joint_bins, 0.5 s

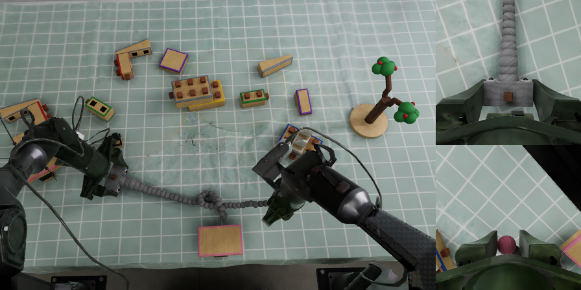R joints 38 80 -47 0 61 -7, 178 -159 84, 1 0 -100, -69 72 -1, 29. L joints -1 99 -52 -25 57 -57, 262 219 28, -11 -34 -93, -95 31 0, 63. Camera 3 -12 856, 38 -1 -93, -3 -100 0

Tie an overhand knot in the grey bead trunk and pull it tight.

81 103 151 128 127 85 0 102 117 119 127 137 95 57
